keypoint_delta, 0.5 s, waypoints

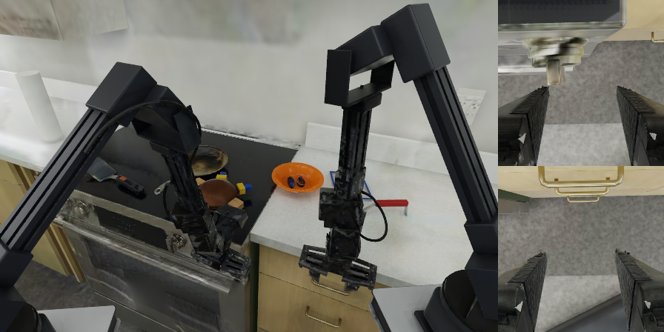R 186 580 414, 15 93 34, 92 0 -39, 54. L -54 654 500, 17 91 38, 91 0 -41, 54. Camera 596, 0 54 84, 100 0 0

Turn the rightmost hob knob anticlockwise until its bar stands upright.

R500500500500500500500500500 L450391476500499504499500501
